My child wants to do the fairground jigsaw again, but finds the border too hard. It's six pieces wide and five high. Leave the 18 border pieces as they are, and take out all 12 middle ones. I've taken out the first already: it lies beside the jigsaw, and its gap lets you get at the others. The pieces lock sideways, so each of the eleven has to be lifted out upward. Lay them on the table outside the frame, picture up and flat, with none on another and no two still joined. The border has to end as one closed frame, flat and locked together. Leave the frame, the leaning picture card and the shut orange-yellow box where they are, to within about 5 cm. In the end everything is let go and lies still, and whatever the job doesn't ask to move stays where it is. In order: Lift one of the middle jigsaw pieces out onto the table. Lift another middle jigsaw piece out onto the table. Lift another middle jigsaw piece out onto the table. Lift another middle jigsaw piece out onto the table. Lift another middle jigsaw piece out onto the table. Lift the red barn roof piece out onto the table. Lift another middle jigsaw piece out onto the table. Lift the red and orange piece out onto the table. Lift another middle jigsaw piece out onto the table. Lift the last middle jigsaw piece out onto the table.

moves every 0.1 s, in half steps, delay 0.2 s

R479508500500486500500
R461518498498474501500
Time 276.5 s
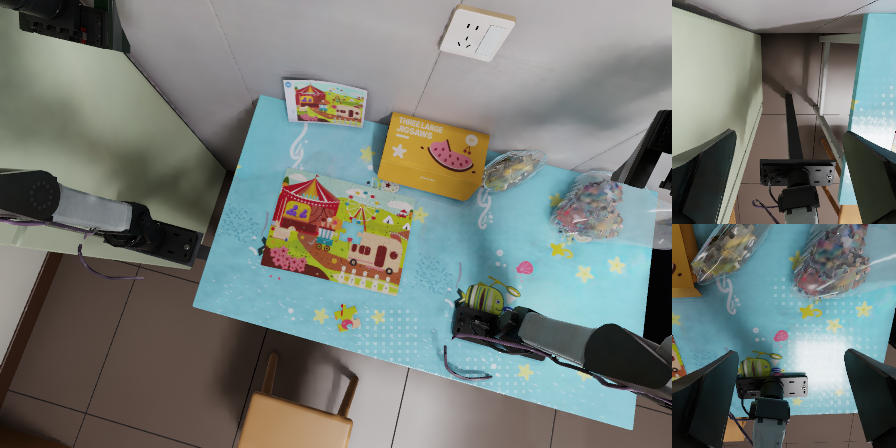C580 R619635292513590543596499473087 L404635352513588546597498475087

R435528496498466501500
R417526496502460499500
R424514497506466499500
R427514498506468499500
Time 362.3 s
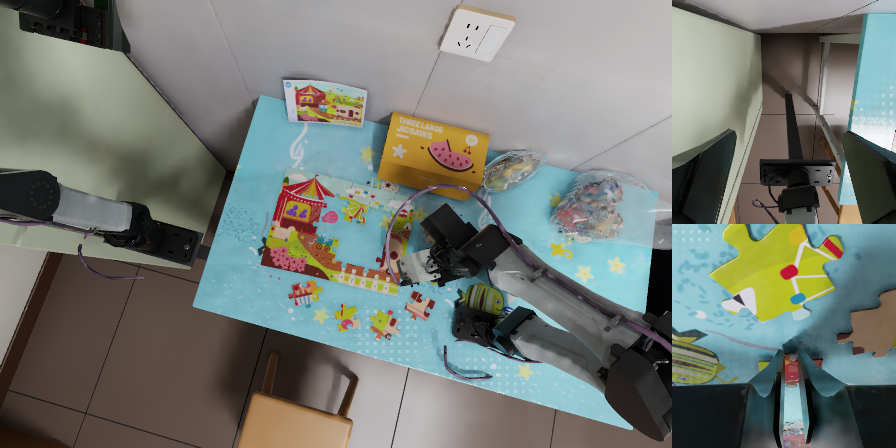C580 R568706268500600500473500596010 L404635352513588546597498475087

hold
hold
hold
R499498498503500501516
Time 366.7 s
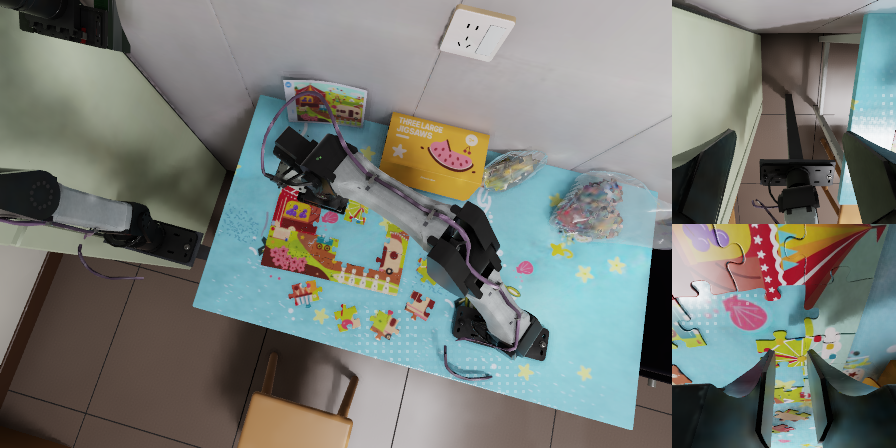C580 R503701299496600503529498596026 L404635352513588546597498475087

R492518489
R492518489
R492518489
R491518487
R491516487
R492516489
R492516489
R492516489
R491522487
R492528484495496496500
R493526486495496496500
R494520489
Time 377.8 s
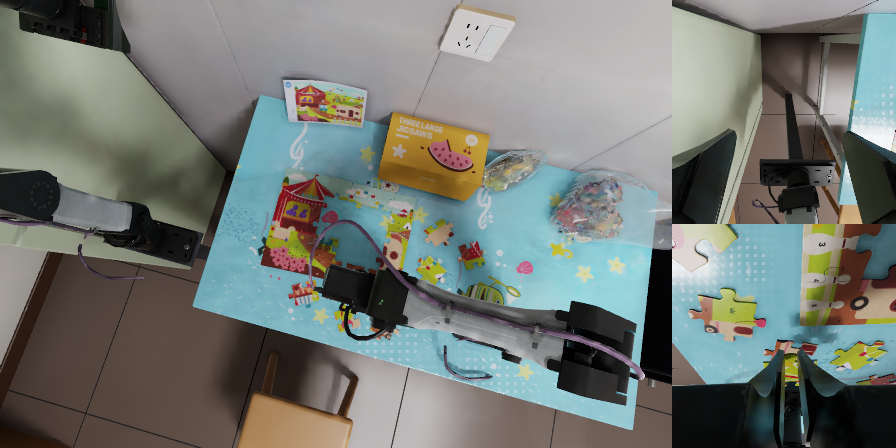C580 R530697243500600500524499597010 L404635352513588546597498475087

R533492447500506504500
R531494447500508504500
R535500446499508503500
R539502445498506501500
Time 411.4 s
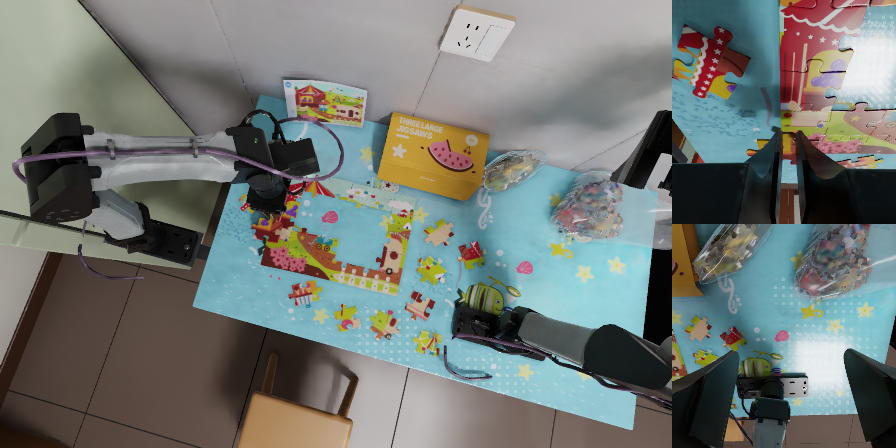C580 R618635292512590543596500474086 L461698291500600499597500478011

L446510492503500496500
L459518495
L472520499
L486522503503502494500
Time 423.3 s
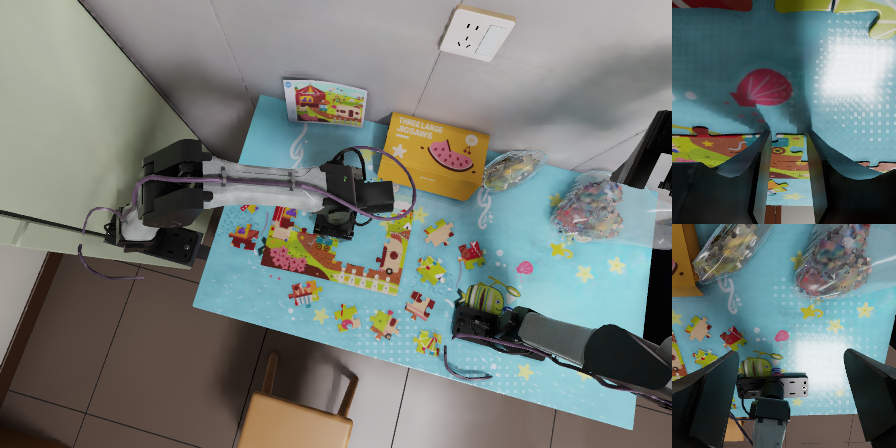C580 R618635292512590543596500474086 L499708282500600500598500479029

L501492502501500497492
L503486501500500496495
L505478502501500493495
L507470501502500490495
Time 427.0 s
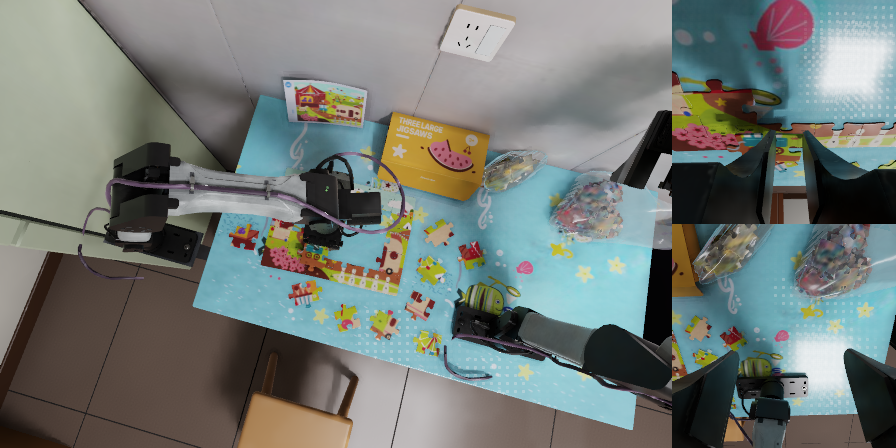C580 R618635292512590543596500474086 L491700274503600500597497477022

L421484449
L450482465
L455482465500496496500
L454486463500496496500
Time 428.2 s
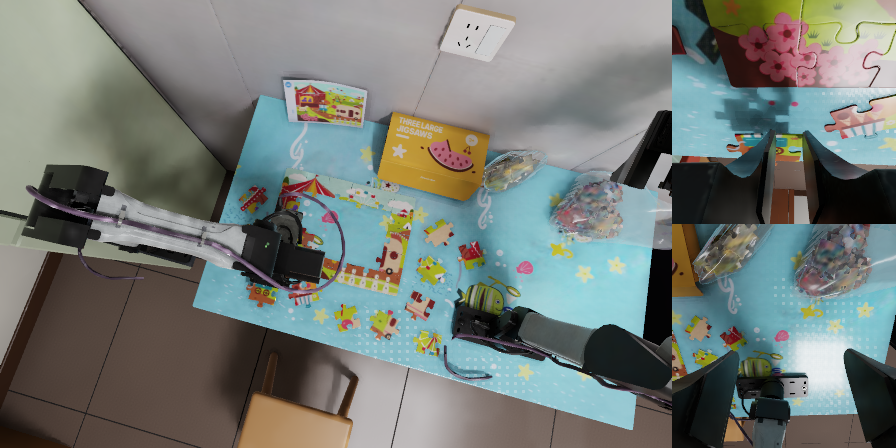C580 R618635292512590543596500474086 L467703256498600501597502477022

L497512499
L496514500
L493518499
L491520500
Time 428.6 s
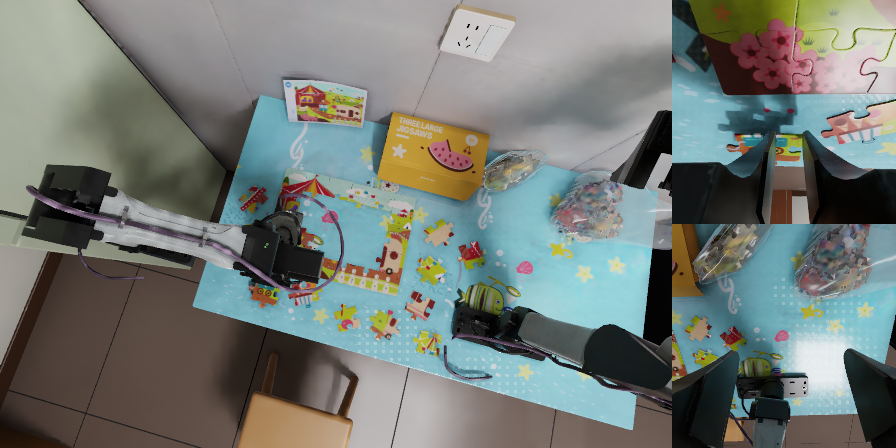C580 R618635292512590543596500474086 L468704256500600500597500477022

L491518500
L491514500
L491512500
L489510501
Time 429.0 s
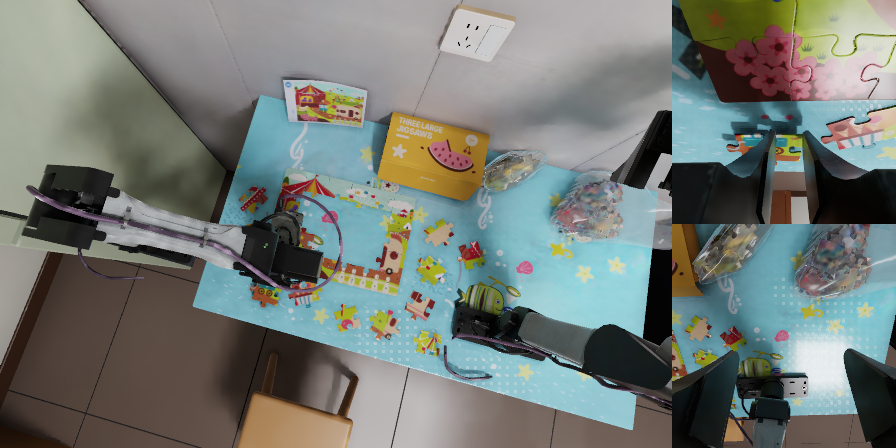C580 R618635292512590543596500474086 L468706256501600500597499477022

L488510502
L488510502
L487510500
L487508500
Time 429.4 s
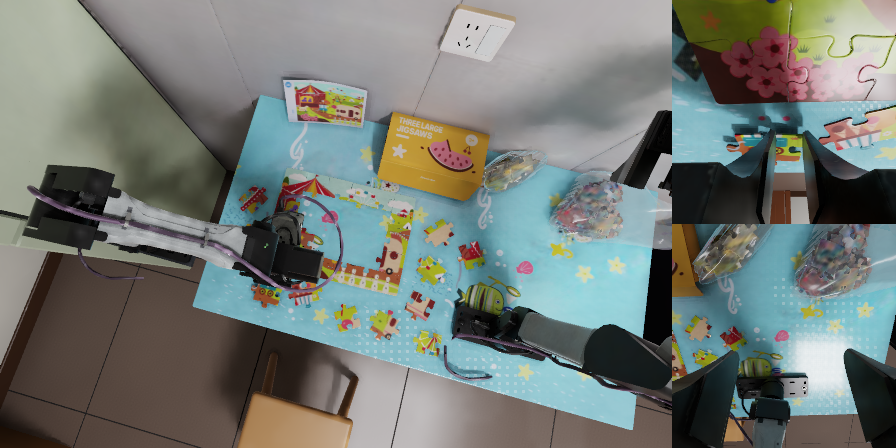C580 R618635292512590543596500474086 L469706256502600500597498477022

L487508500
L485508501
L487508500
L486510503
L487508500
L487508500
L488506502499500503514
L489502501499500503508
L496482500499500494505
L502462499497500486500
L509448513498498488507
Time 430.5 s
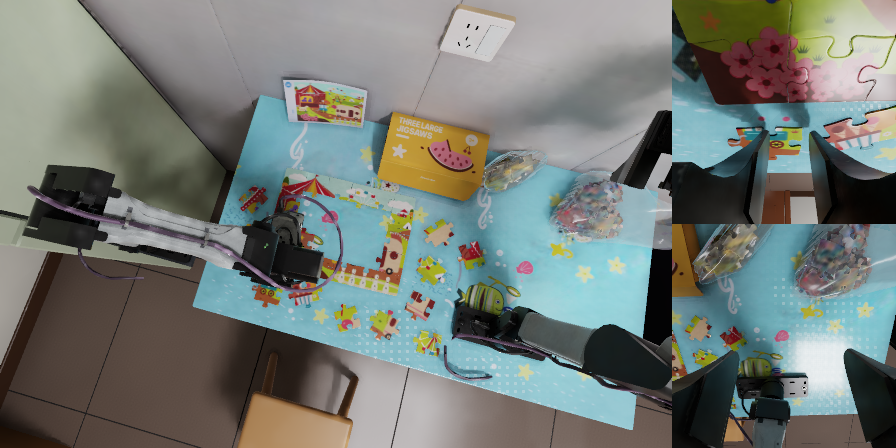C580 R618635292512590543596500474086 L469706256502600500597498478030

L514438531499498489507
L523450556500498496505
L528458578
L520468568
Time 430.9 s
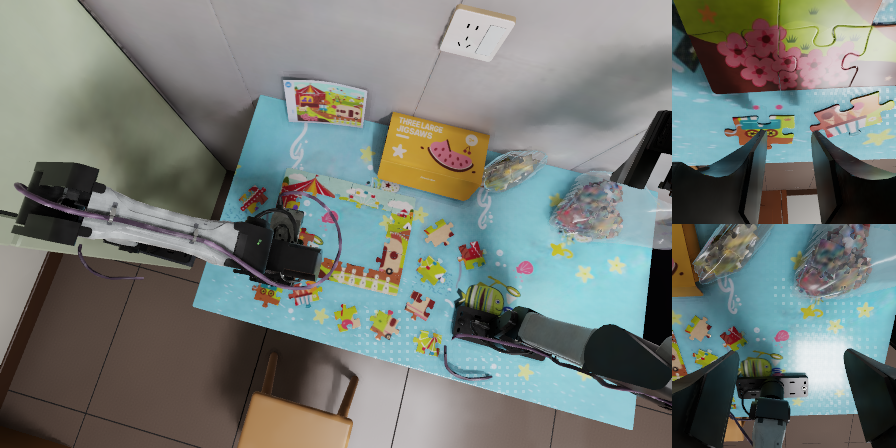C580 R618635292512590543596500474086 L473700260508600499598492480036

L515482567502506504489
L515492567502508508489
L518496569500508509493
L519498574499506507500
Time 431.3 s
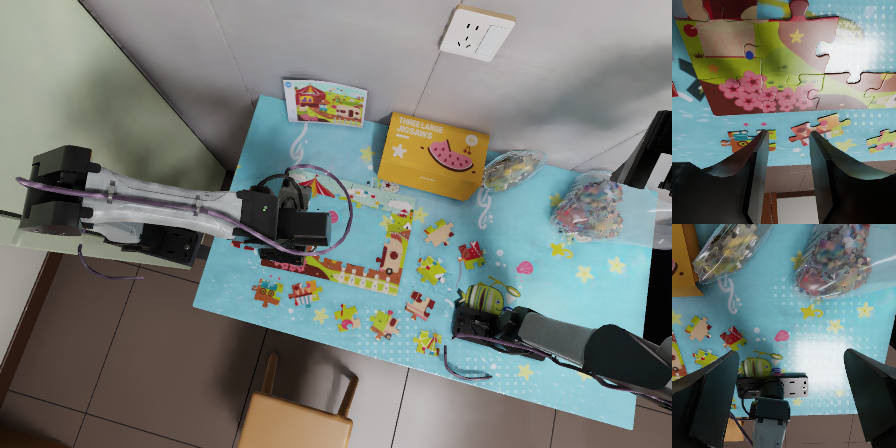C580 R618635292512590543596500474086 L477697270509600500598491482026

L515498567499508507500
L512498557499508507500
L506496537498508505500
L501502527498508505500
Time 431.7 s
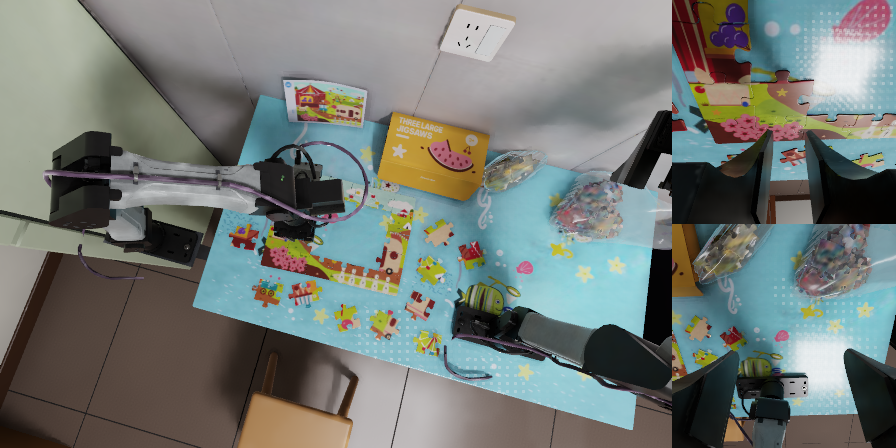C580 R618635292512590543596500474086 L483698282508600501598493482026

L499506523498506505500
L500508525498504505500
L500510521
L498510513
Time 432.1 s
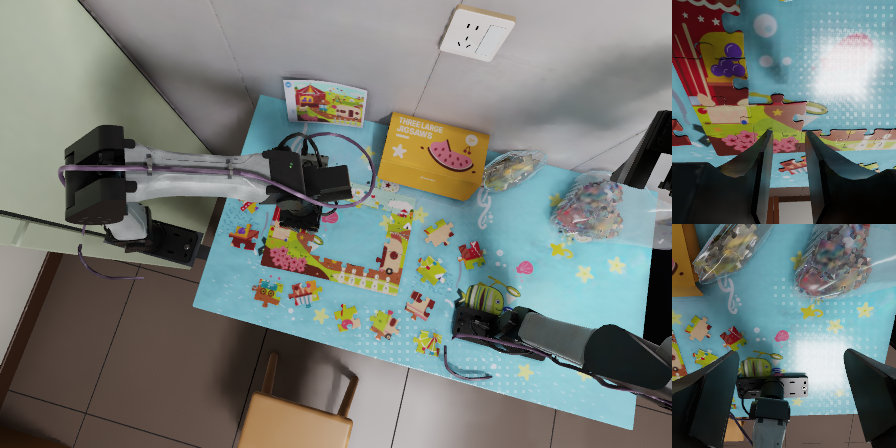C580 R618635292512589543596500474086 L484700285506600501598494481026

L499512507
L500514504
L500520504
L498522505
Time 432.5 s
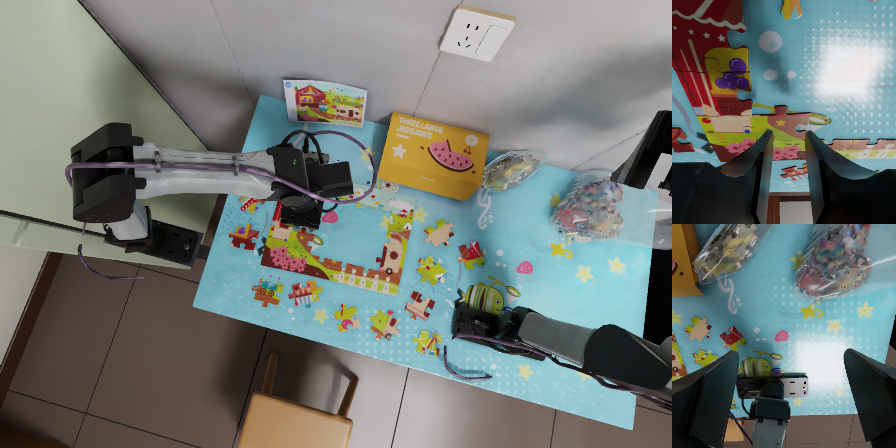C580 R618635292512589543596500474086 L484701286506600501598495481026

L494520506
L490516503
L488512504
L488510504
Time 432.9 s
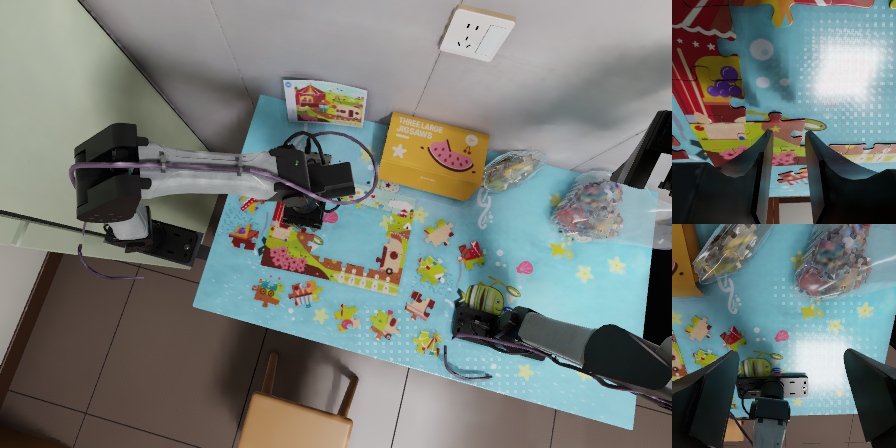C580 R618635292512589543596500474086 L485702287507600501598494481026

L488510504
L488510504
L488510504
L488510504
L488510504
L490510503
L494506501
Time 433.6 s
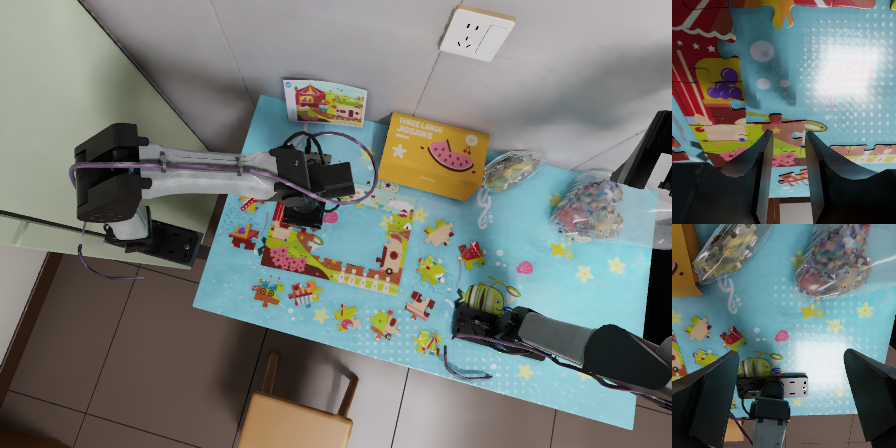C580 R618635292512589543596500474086 L484703287506600501598494480026

L497504499
hold
hold
L496508500499500503500
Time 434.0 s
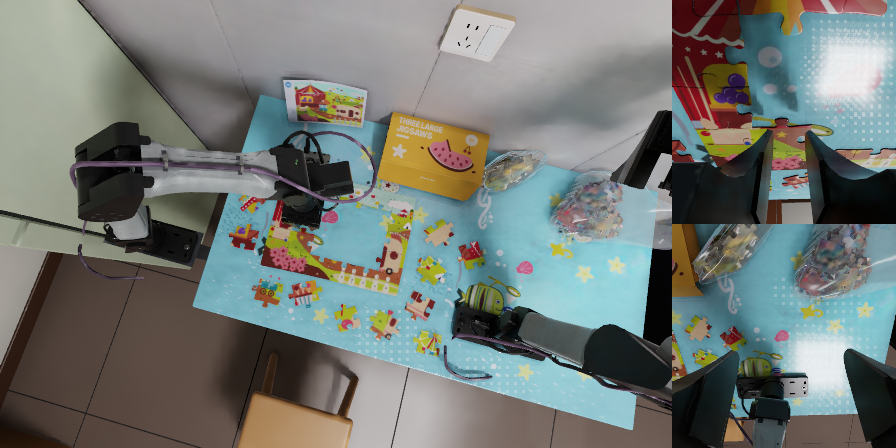C580 R618635292512589543596500474086 L484704287505600501598495480026

L494514501498500505500
L493518504499498507500
L495514503
L494512501500500504500
L496510500500500504500
L496510500
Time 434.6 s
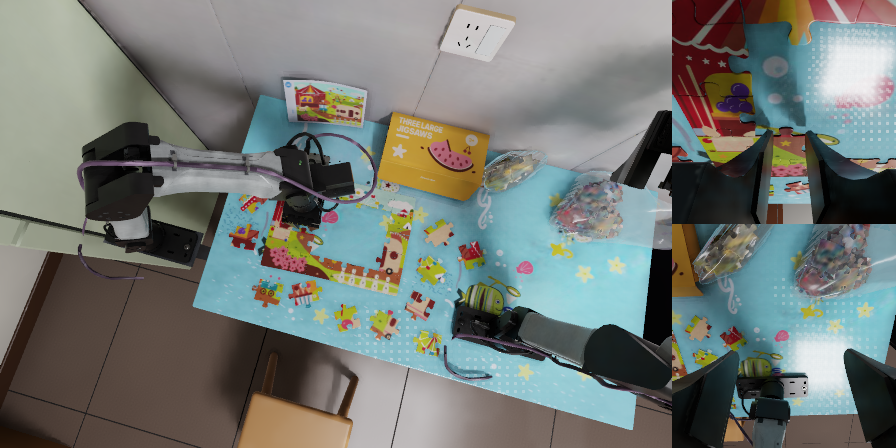C580 R618635292512589543596500474086 L483706288502600501598498480026

L495510498
L497506499
hold
hold
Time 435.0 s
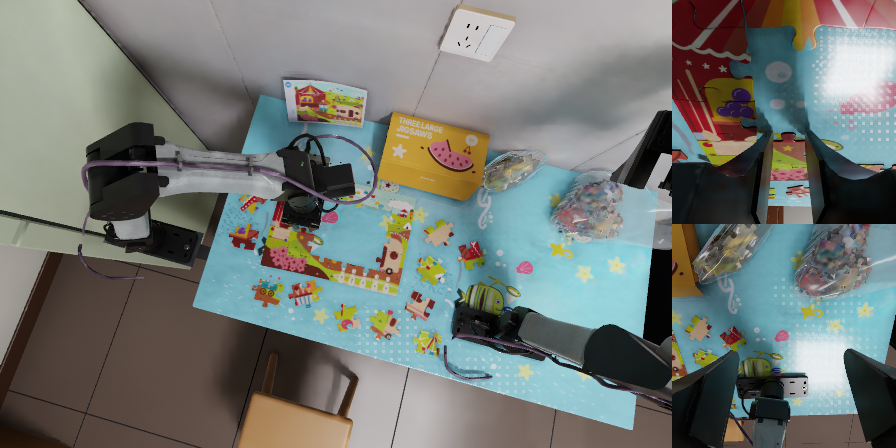C580 R618635292512589543596500474086 L482708287501600500598499480026

hold
hold
L500500500500500500482
L501498502500500500482
L503492501501500497489
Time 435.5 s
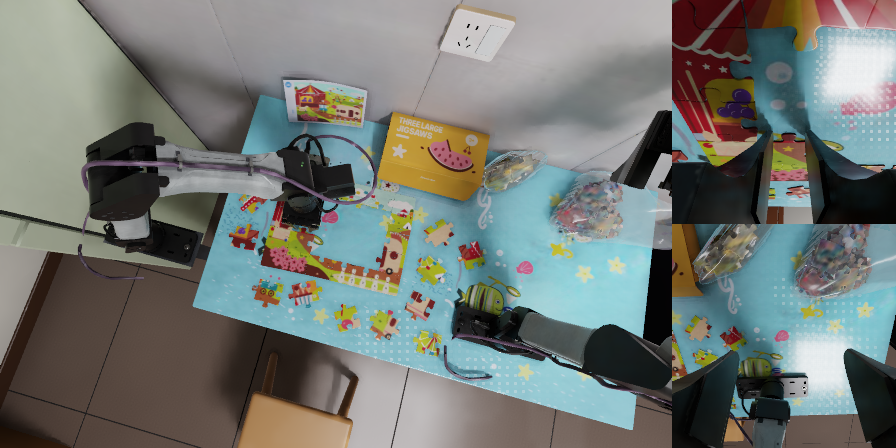C580 R618635292512589543596500474086 L482708287501600500598499480019

L503488501
L505482502502500495500
L506474503503500492500
L508468503503500489500
L511460503502500487500
L514452504503500485500
L515444503504500482500
L516440505503500480500
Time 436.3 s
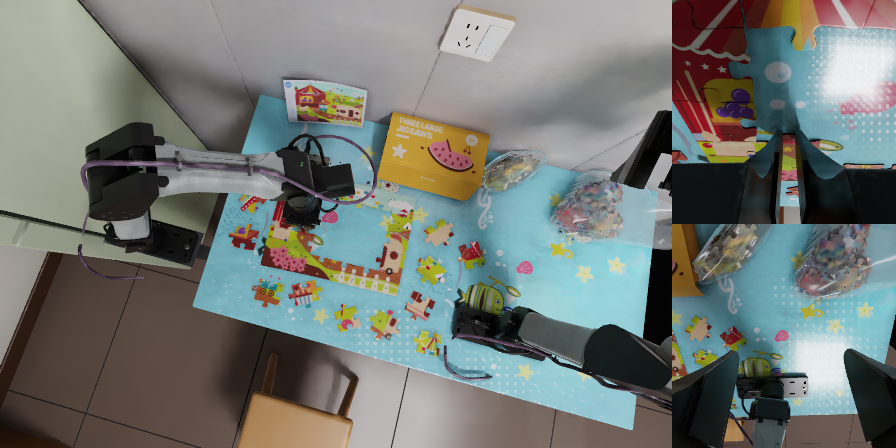C580 R618635292512589543596500474086 L482707287502600500598498480011

L515440503505500479500
L511456503504500486500
L505472502503500492500
L503486501501500497500
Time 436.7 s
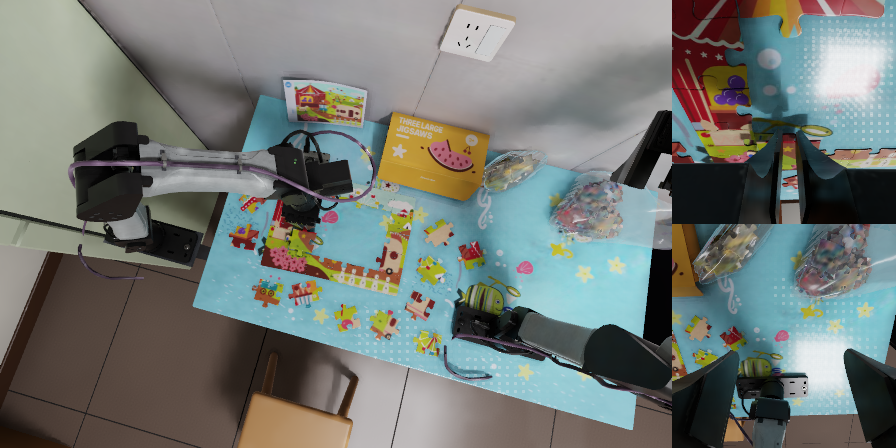C580 R618635292512589543596500474086 L484703288507600501598493480011

L501492502
L501498502500500500500
L498502501
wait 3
L503498501
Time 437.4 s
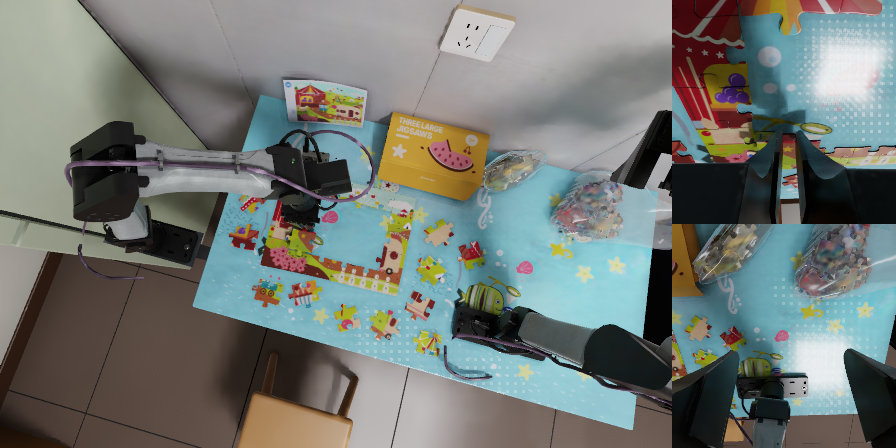C580 R618635292512589543596500474086 L483703288507600501598493480011

L503498501
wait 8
L481478490499506503500
L461460478500512504500
L436458464500516504500
L416456452500516504500
L408462445500518504500
L408470447498516505500
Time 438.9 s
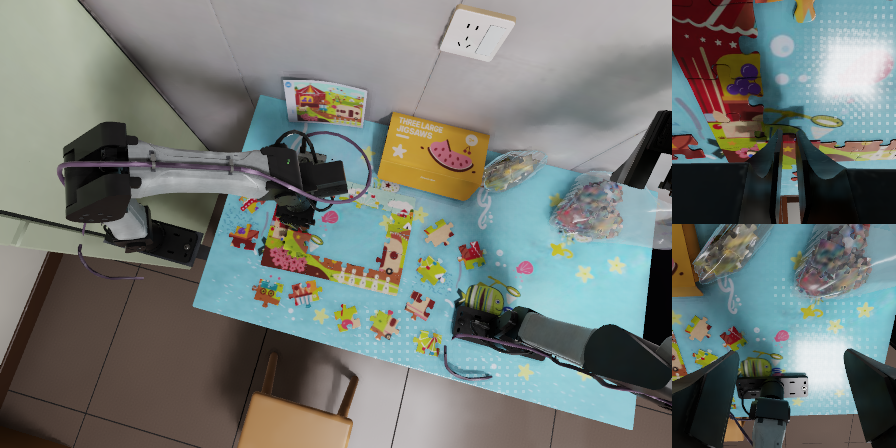C580 R618635292512589543596500474086 L477701285506600501597495475011

L409480448498516505500
L406484450498516505500
L432484461499512503500
L432486461499512503500
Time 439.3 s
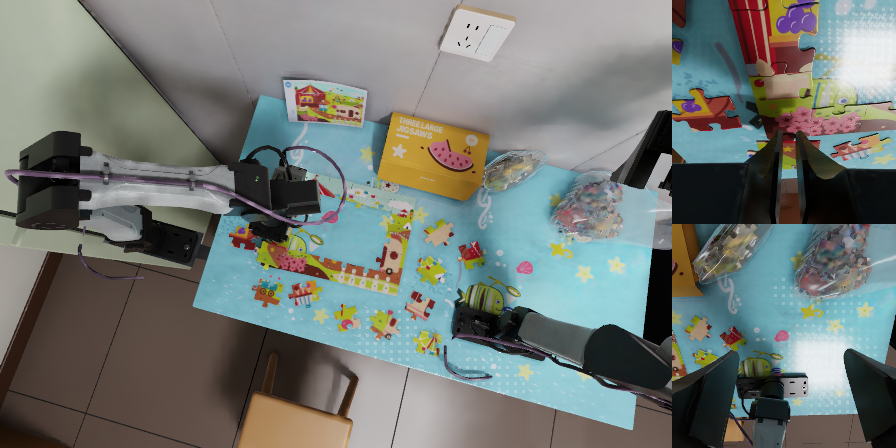C580 R618635292512589543596500474086 L463699276503600500594497466011

L431490459499512503500
L423494457500512504500
L433500463500512504500
L444508471500510504500
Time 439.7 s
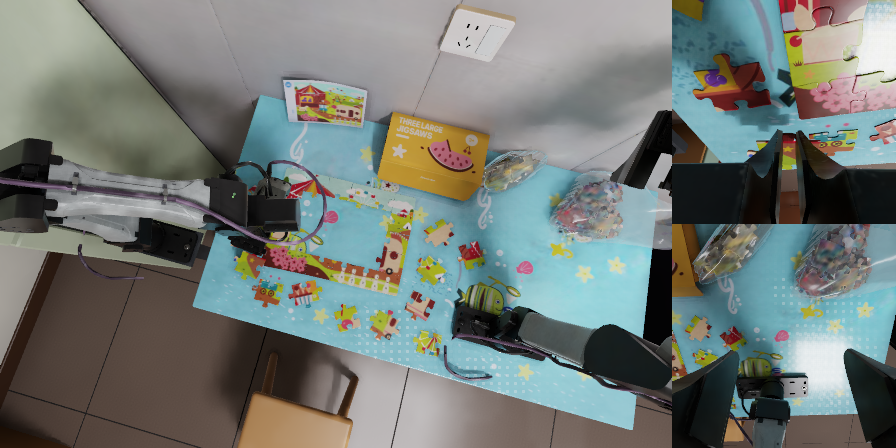C580 R618635292512589543596500474086 L455699271502600500591498459011

L458510479500506504500
L475514486
L494512492
L499514494499498494500
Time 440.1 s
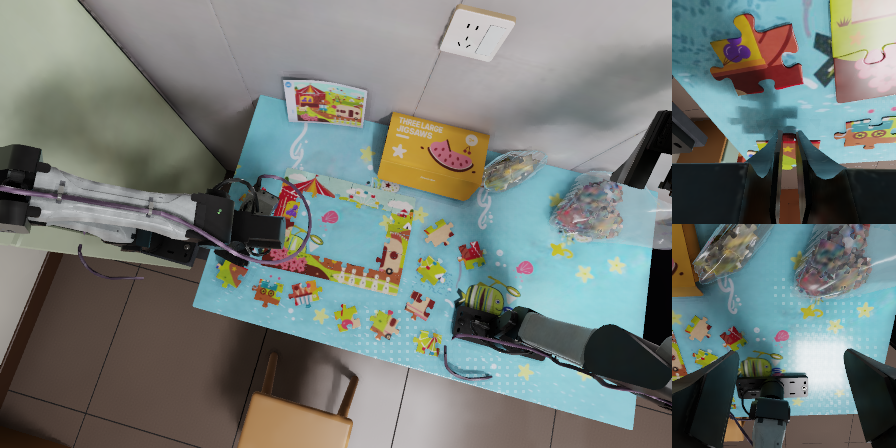C580 R618635292512589543596500474086 L448702268497600500589502454011

L502510495499498494500
L502512495
L502512495
L499514494
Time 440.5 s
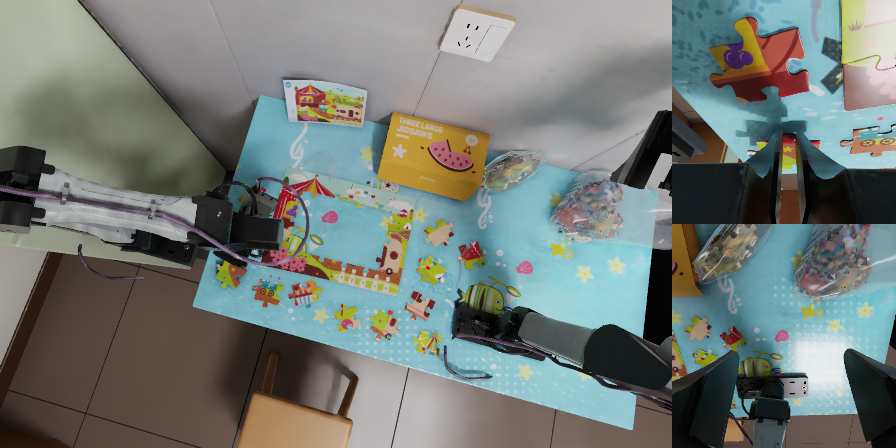C580 R618635292512589543596500474086 L447704268499600500589501454011

L499516494
L499514494
L497510495
L497504495
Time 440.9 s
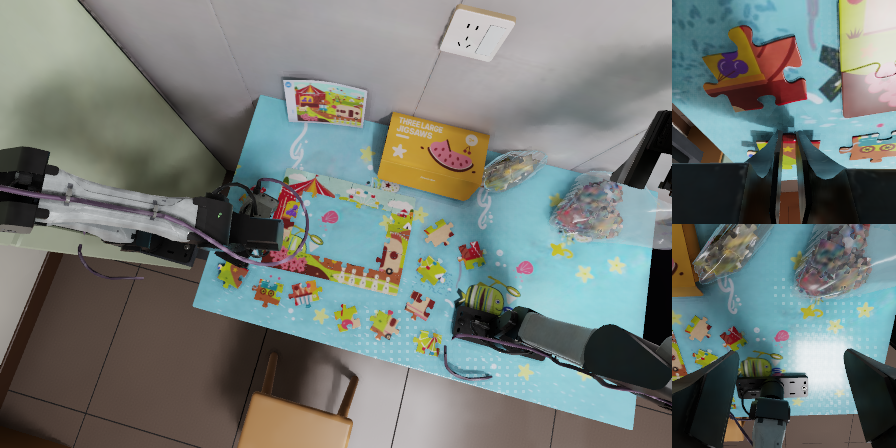C580 R618635292512589543596500474086 L448707268500600500589500454011

L497502495
L494502494
L494502494
L493502495
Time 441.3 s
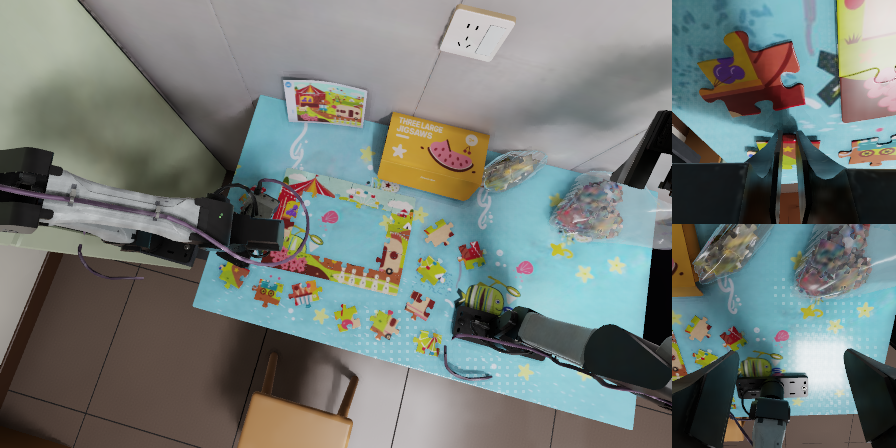C580 R618635292512589543596500474086 L448707268501600500589499454011

L493502495
L493502495
L493500495
L494500494
L495500496
L495500496
L495500496
L497498495500500500517
L497496495499500498517
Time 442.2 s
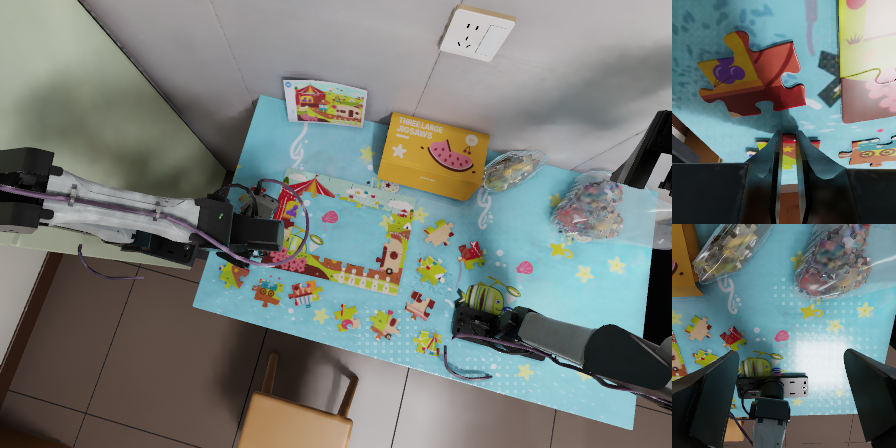C580 R618635292512589543596500474086 L448707268501600500589499455013

L506478494499500489512
L515460494498500479500
L515426494498500479500
L511400494499500485500
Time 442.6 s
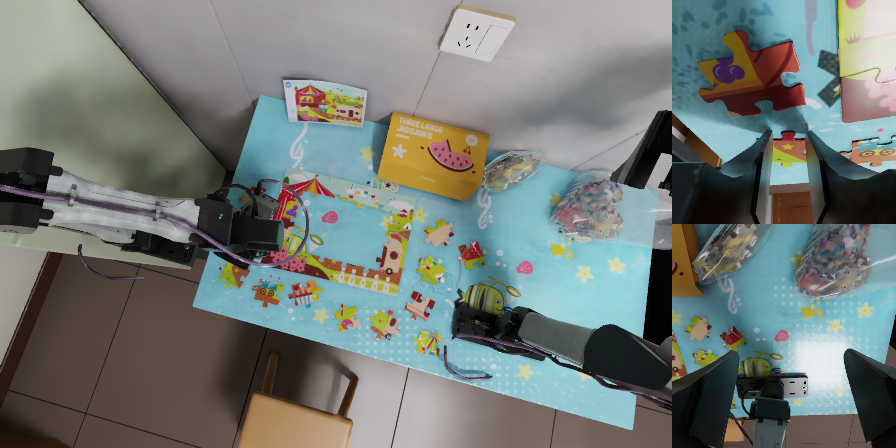C580 R618635292512589543596500474086 L449705268505600500589495454027

L503384496499500494500
L498374496
L487400523511496499540
L476426549521494498540
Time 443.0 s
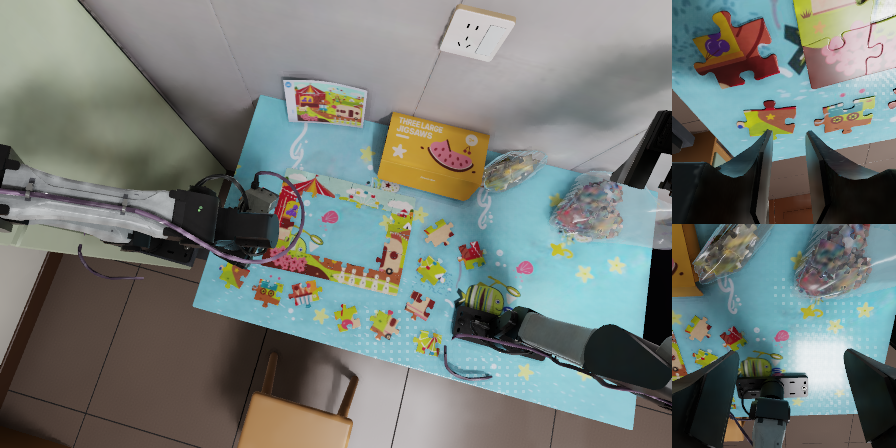C580 R618635292512589543596500474086 L453692267512599499588489455027

L471446574525492500540
L476448592526492498522
L485446592522496495516
L486444589521500493500
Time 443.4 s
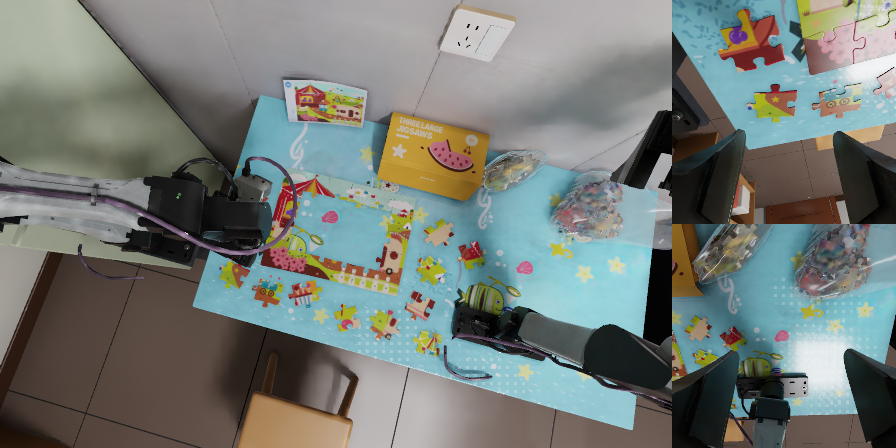C580 R618635292512589543596500474086 L451684275512599506590492458083

L483442588520502496500
L484446576518502495500
L482444577518504495500
L477444580520504496500
